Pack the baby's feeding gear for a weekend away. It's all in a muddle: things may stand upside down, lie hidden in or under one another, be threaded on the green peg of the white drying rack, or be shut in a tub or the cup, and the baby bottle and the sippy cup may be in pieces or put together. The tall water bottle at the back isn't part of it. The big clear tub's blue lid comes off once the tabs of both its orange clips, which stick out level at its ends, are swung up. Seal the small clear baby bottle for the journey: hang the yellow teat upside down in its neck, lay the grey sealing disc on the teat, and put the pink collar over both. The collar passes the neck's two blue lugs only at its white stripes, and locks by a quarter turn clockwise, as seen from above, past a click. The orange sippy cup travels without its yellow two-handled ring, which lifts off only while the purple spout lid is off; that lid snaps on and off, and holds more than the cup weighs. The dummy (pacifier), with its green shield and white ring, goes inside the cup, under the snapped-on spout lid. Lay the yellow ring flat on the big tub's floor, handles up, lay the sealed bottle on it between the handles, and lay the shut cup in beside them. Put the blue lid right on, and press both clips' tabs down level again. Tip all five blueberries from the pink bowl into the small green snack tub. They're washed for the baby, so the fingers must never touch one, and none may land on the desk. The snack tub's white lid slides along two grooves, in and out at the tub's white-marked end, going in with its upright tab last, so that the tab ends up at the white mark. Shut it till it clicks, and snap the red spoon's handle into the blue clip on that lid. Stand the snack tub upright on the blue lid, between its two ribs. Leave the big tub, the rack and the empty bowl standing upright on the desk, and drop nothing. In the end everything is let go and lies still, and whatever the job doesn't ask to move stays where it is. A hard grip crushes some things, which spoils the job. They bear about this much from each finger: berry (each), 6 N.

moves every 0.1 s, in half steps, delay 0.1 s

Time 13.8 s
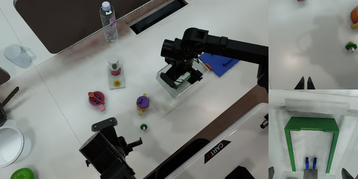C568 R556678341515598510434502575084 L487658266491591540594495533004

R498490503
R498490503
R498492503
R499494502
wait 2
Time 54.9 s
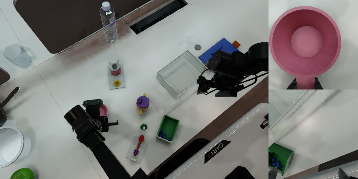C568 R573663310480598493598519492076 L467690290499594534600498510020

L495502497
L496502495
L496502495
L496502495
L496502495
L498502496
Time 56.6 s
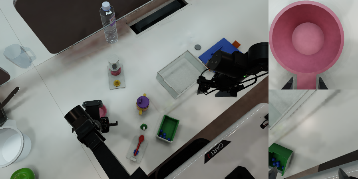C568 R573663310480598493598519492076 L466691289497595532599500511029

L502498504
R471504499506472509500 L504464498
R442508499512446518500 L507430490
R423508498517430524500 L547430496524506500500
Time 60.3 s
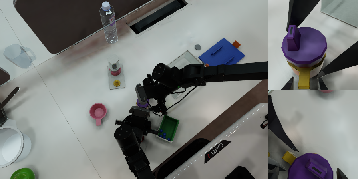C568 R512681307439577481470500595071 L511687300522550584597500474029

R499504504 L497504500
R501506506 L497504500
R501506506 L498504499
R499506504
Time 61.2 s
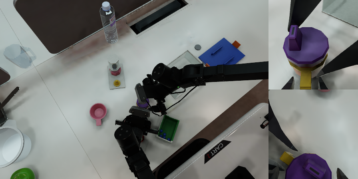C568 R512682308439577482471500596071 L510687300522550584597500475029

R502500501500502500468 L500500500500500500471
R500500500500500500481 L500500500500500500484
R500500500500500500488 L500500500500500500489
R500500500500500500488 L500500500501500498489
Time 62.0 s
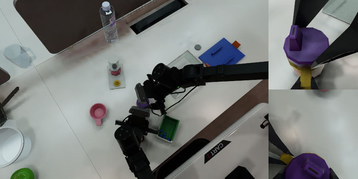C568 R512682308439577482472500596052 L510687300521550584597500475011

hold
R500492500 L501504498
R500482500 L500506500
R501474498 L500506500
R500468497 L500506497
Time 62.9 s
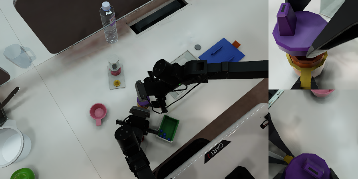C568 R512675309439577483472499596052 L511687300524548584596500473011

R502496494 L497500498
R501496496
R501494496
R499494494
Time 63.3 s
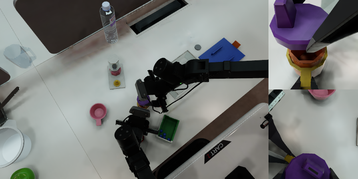C568 R512674309439577483472499596052 L511687300523549584597500474011

R501496496
R500496497
R498496499
hold
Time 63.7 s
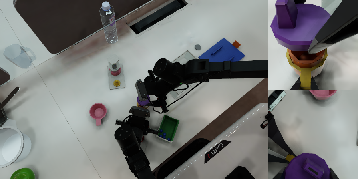C568 R512674308439577482472500596052 L511687300523549584597500474012

hold
R550496491500490500490
R600496482500480500490
R624498480500476500490
R623502481502474501490
R622514483502476501490
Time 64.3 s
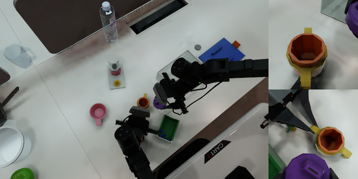C568 R531673304442578475461501592052 L511687300523549584597500474012

R620520482502476501490
R610532482502478501490
R602540484502480501490
R594550485502482501490
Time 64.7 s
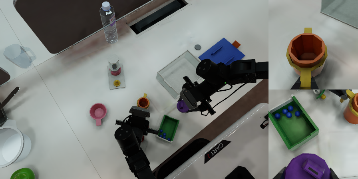C568 R554677301446578468449500586052 L511687300523549584597500474012

R589554484499482502490
R553536491499488502490
R518514495499494502490
hold
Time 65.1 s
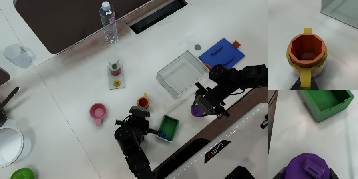C568 R568684299449578463442500582052 L511687300523549584597500474012

R501504498
R504506498
R504506498
R503506500
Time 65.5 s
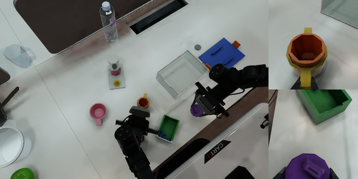C568 R568684299448577463442499581052 L511687300523549584597500474012

R501504498
hold
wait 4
R500522503
R500542503503500500490
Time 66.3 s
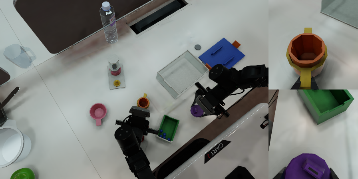C568 R568685298448577463441500581052 L511687300523549584597500474012

R499542502
R495528504
R495514507
R498506506
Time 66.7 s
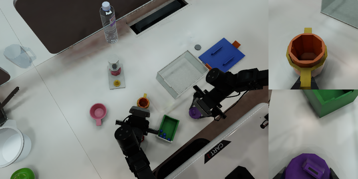C568 R568692298449577462441501581052 L511687300523549584597500474012

R498502506
R499502504
R499502504
hold
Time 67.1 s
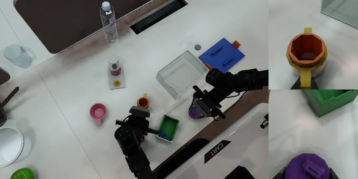C568 R568692298448577463441500581052 L511687300523549584597500474012

hold
hold
hold
R500500500500500500514
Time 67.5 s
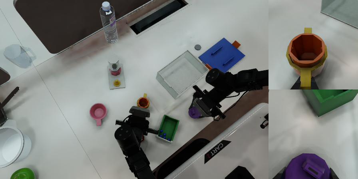C568 R568692299448577463441499581052 L511687300523549584597500474012

R500500500500500500510
R500500500500500500506
hold
hold
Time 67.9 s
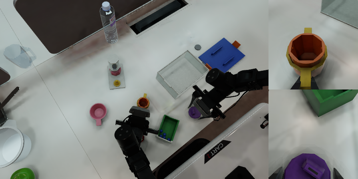C568 R568692299448577463441499581061 L511687300523549584597500474012

hold
R510464510 L500492500
R521430522500498503500 L500482500
R502406546506494526488 L502476501
R480406559511488547488 L503472502
R462406568519484560481 L504474501
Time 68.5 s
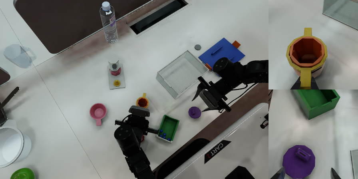C568 R569680306441573466441491581053 L510684300521551584597500476012

R451400573525482569487 L504474501
R449402572531482568486 L506450502
R451402570534482566491 L506424502
R456408567536486560494 L519424508497494473490
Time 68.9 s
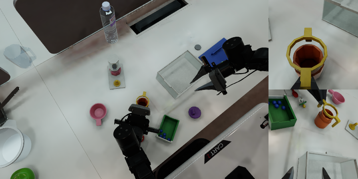C568 R560664321419550470446455572032 L510677300520550584597500476012

R459412562537486555500 L533442509489484446490
R475444536524492536500 L542460510485480428490
R489472509510494517500 L542462513486478426490
R498492496502496504500 L544462514486478426490
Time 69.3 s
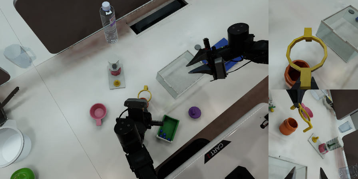C568 R554651332409531474459429558029 L514667302525549583595470489012

R499496494 L546460515484480425490
R499496494 L546458515482482424490
R500496497 L544460514481482426490
R500496497 L544460514480482427490
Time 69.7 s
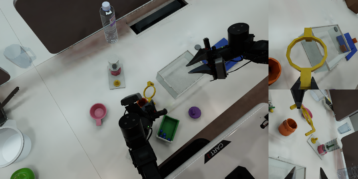C568 R554651331409531473459429557029 L520662304533546582572432509012

L544460514480484427490
L544458514478484426490
L544456514477484425490
L544458514476486427490
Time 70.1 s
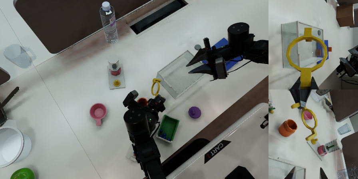C568 R554651331409530473459429557029 L527656307541542581534411529012

L544460514475486428490
L544458514472488429490
L541456514472490429490
L541456514470492428490
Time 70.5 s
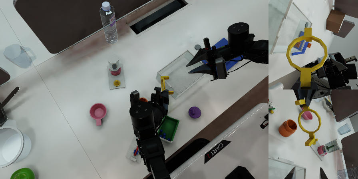C568 R554651331409530472459429557029 L534650309548537579490412547011

L542458513469492429490
L530468509483496454490
L518480503495500479490
L509488501500504493490
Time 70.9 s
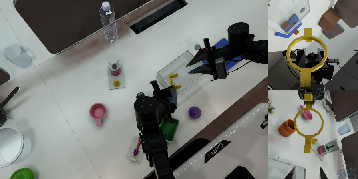C568 R554651331409530472459429557029 L539645311554532578459429558011

L509490501502506497490
L510490500504506498490
L508492499504504498490
L506494499
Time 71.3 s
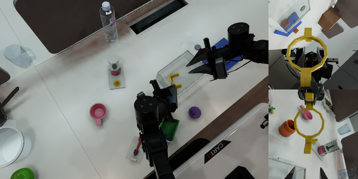C568 R554651331409530472459429557029 L539644311555531577458430558011

L506496499
L503496500
hold
hold
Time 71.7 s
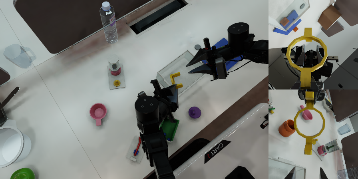C568 R554651331409530472459429557029 L540644311556530577458430558011

hold
R479508492497498500500
R458518483494498501500
R454518485
R460512494
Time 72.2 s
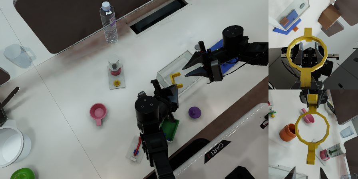C568 R549653328410530469457430558029 L540643311556530577458430558011

R468508500
R471508499
R482506502
R492502504
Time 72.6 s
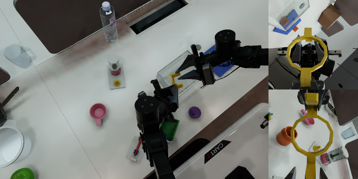C568 R544655326410530469458431558029 L540643311556530577458430558011

R497500508500502500472
R498502506500502500472
R499502504500502500486
R499504504500502500490
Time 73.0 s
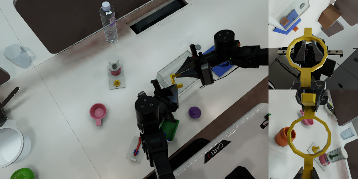C568 R543654327409529470458430558012 L540643311556530577458430558012

R499504504500502500490
R500504503500502500490
R500504503
R500502503
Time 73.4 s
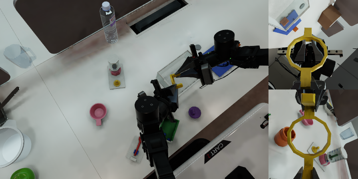C568 R543654327409529470459430558012 L540644311556530577458430558012

hold
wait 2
L500500500500500500515
L501500498500502500515
L501500498500502500512
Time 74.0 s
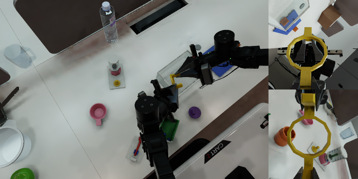C568 R543655327409529471459430559012 L540643311556530577458430558018

R501498496
R501498496
R500496497
R500496497
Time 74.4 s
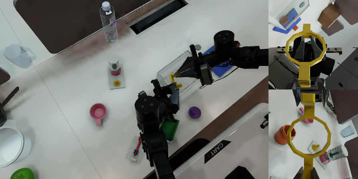C568 R543655327409530471459430559012 L540643311557530577459430558025

R515496506485508490490 L489498485
R531494515469520481490 L477490469
R526500518455532471490 L472488460
R513510516445538464490 L474492457
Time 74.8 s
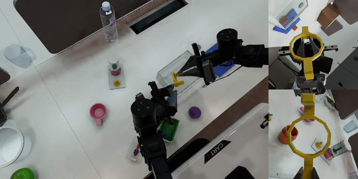C568 R546654328409533473458441569012 L537641308556529577459429557025

R507516515442540461490 L486500471
R506512512442542461490 L498504486
R506512512443546463490 L501508496
R508512513443548463490 L501506498
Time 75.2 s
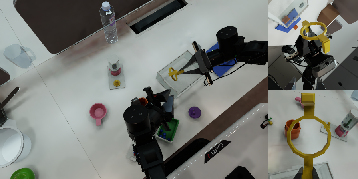C568 R548657331413546482469479593012 L534640304557529577459429557025

R507512515446550465490 L501506498
R507512515448552466490 L501504498
R508516513450556467490 L501504498
R510518514453560467490
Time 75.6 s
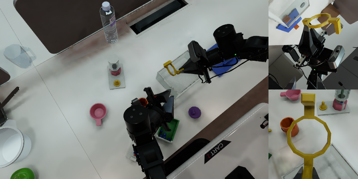C568 R549659333421560490498515599012 L534640304557530577459430558025

R510518514454562468490
R510516517457562467490
R511516515459564468490
R511516515461566468490
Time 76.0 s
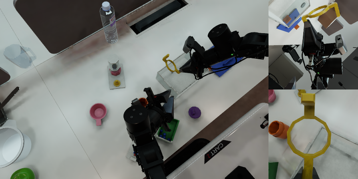C568 R550661336432573499539537584012 L534640303557530577459430558025

R512518514461566468490
R515518513464568468490
R515518513466568469490
R516516511469570468490
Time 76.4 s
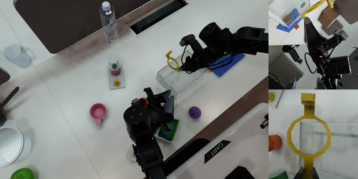C568 R551664338448586504575542551012 L534640303557530577459430558025

R518516513471572468490
R520516514473572469490
R520518514477574469490
R520518514482574470490
